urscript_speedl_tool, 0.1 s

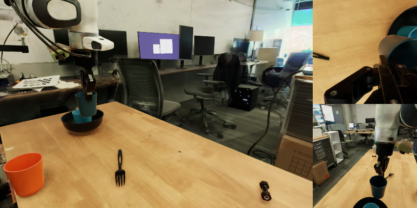R -242 173 617, -9 99 11, -54 -14 83, 3. Camera 351, 0 31 95, 100 -1 0

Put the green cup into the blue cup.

speedl(in_tool([0.035, 0.169, 0.015, 0.01, -0.03, 0.00]), a=5)
rq_move(254)
